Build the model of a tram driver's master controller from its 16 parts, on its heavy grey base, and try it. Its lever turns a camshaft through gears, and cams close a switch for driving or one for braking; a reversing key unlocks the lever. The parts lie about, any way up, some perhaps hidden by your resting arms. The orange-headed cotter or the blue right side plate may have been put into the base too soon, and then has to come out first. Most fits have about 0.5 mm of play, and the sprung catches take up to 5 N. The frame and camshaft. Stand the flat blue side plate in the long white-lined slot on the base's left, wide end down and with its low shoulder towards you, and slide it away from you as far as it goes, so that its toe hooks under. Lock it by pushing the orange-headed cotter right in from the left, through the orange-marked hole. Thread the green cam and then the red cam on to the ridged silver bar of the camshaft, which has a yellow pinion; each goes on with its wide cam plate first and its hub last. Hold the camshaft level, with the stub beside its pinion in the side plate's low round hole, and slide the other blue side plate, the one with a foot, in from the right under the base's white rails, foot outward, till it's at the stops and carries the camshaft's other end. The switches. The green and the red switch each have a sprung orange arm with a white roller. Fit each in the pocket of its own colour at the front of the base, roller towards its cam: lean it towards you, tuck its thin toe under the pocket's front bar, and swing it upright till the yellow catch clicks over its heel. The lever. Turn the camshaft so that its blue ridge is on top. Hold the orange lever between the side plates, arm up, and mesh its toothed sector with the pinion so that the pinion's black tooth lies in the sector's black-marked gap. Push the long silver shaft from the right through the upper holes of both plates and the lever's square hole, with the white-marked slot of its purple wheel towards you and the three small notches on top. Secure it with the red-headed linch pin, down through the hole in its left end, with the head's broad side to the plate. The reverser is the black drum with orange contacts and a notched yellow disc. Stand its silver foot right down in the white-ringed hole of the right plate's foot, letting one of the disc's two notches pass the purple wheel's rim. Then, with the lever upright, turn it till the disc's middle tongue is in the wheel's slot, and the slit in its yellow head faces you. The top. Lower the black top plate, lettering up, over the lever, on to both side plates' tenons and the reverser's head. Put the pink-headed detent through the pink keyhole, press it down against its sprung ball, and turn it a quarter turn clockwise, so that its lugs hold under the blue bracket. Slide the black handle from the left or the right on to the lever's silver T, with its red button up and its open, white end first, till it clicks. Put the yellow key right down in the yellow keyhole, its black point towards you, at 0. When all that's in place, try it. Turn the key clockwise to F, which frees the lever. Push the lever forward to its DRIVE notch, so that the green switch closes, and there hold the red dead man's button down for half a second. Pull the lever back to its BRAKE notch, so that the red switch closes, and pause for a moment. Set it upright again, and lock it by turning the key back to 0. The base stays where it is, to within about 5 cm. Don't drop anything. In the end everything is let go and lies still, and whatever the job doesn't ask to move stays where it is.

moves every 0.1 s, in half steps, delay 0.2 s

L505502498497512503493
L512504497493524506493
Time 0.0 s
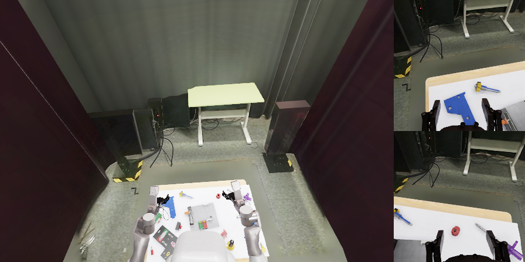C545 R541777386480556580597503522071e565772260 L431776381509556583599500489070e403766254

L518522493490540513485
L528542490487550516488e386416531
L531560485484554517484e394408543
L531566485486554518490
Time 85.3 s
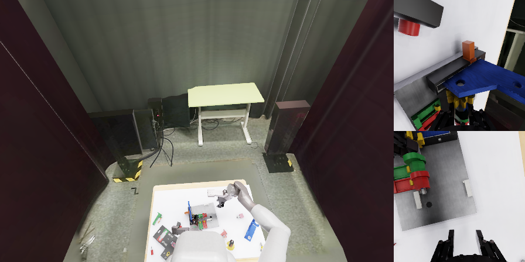C545 R524826384464593507510497599036e589742312 L486832363511570570488431571019e426773258

R527470429509554508495
R532474427509556508495
R535480424509558508495
R536484422509558508500
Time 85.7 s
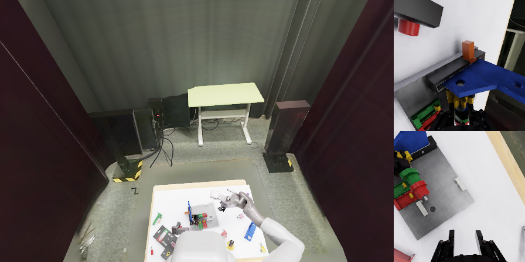C545 R528818376466589528546490588033e600746295 L486831363511570571488431571019e426773258

R538490418508558508500
R535492419507558509500
R536496422508560512500
R538498423508560512500
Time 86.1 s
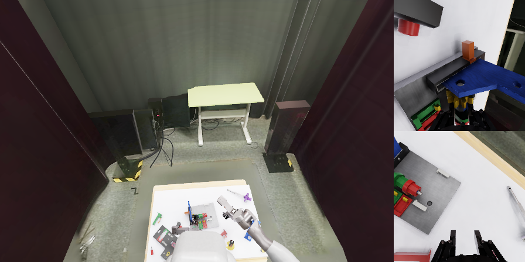C545 R537813364479584549579485560030e600754269 L486831363511570571488430571019e426773258

R541500422509560510500
R543500427509562510500
R546506430509562510500e418484388
R548510434510562511500e422476403
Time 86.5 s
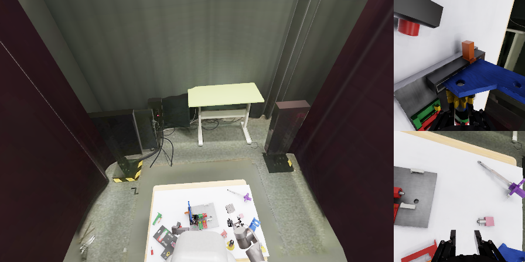C545 R546811351498578562597486520030e585759241 L486831363511570571488430571019e426773258

R550516435509560510500
R553522438509560508500
R555532448509558508500
R555544454508556508500
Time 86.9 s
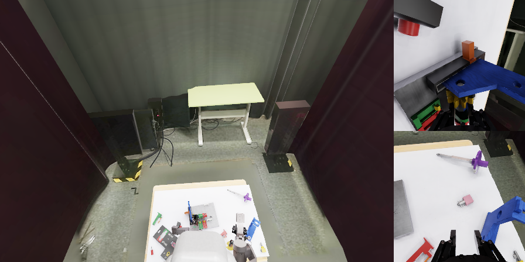C545 R556812340522573565597493475030e568756223 L486831363511570571488430571020e426773258

R542544473505540504500
R529542489503526503500e504512515
R518522499502512501500e524510515
R507506505
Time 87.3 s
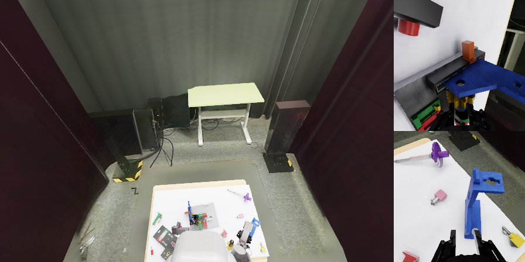C545 R566820333539571558583499445030e556755218 L486831363511570571488430571020e426773258

hold
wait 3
R512514512
R520526520
R521522518
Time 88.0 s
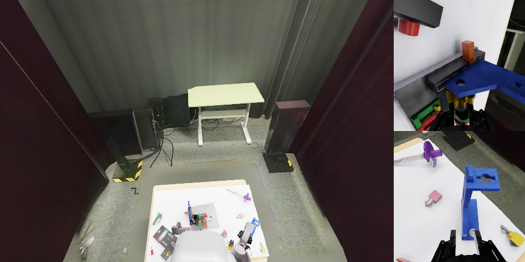C545 R567822334541571558582500442030e559756220 L486831363511570571488430571020e426773258

R517518516e528512521
R515518515501502503500e532512522
R513516516
R510514513
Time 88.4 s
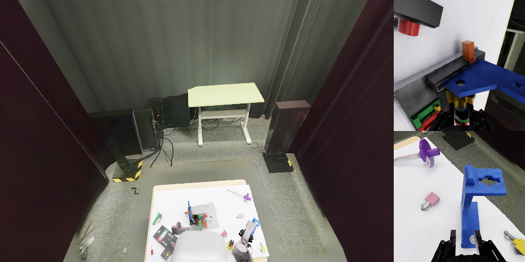C545 R571827337541571558581500442030e562759224 L486831363511570571488430571020e426773258

R509512510
R509510510
R509510510
R509510510e516506513
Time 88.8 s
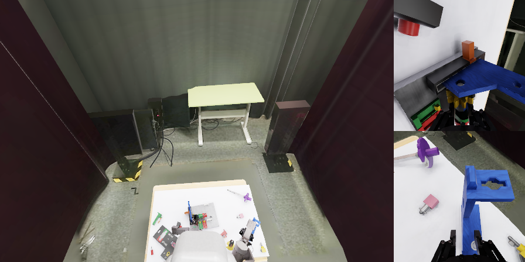C545 R572830339541571558581501442030e564760227 L486831363511570571488430571020e426773258

R508510508e516504513
R505504504499500497470
R502502501500500500470
R500500500500500500483
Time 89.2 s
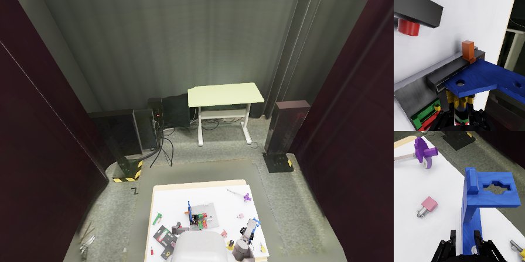C545 R574832341541571558581500442024e566761229 L486831363511570571488430571020e426773258

R500500500500500500491
R501500498500500500491
R501500498500500500491
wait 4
R500484500
R499468502
R500450504
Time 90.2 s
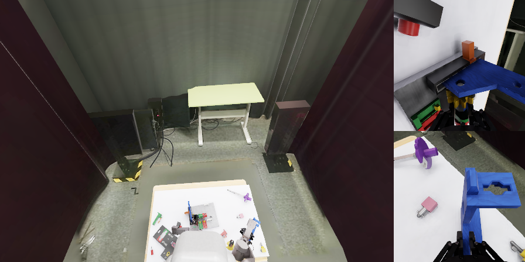C545 R574832341541571558581500442010e566761229 L486831363511570571488430571020e426773258

R500442504502498501491
R479444519503490503491
R460452531502484505491
R443466541502482505491
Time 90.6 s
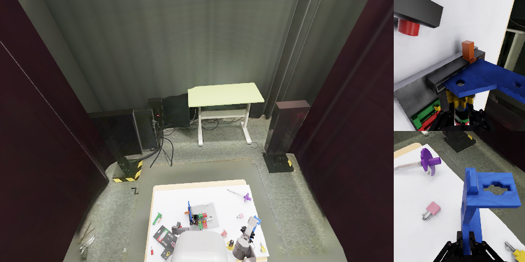C545 R573822342540571558582501443010e566760228 L486831363511570571488430571020e426773258

R438476547502482505491
R435482548502482505491
R455486537503488503491
R454492535502488501491
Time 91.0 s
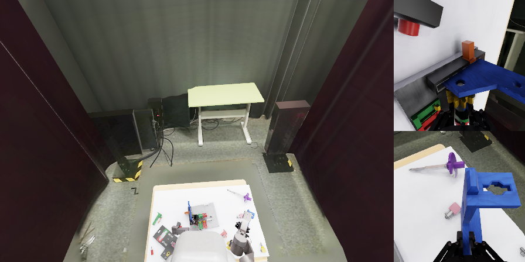C545 R562817348530572563589504454010e567762231 L486831363511570571488430571020e426773258

R443496536500484500491
R433492543501482503491
R450492535503488503491
R451494533502486501491
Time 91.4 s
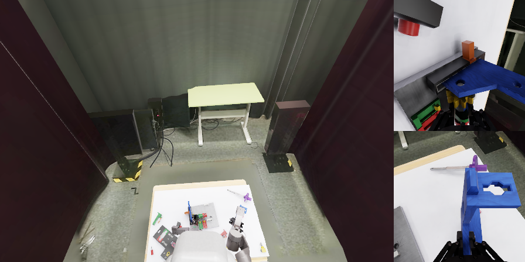C545 R552816355522572565593505463010e566766238 L486831363511570571488430571020e426773258

R441498535501482498491
R431496542503480499491
R452496531502486501491
R450500530503486499491
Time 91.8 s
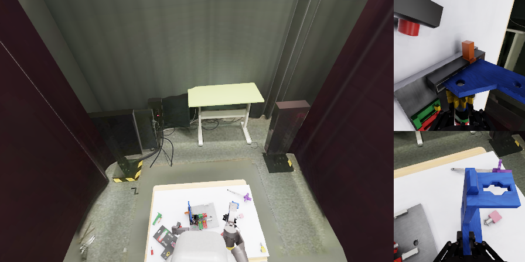C545 R541815361515572568596505474010e565768244 L486831363511570571488430571020e426773258

R440506533501482498491
R429506537501478498491
R455500528502486496491
R461508524502486496491
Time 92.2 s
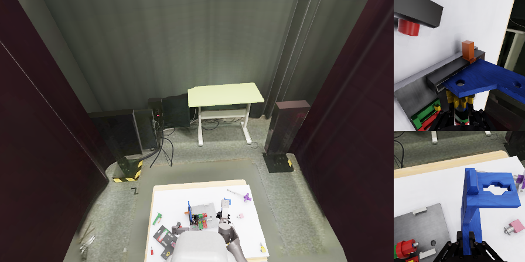C545 R530817367507572569599504486010e564771251 L486831363511570571488430571020e426773258

R460518522502484496491
R462520523502484494491
R470514520502488494491
R476510516502490496491
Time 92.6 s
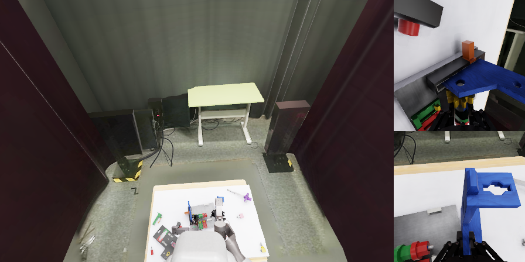C545 R521819371501571570600502497010e564772258 L486831363511570571488430571019e426773258

R484510513502492496491
R492512509
R493512506501496498491
R491510505
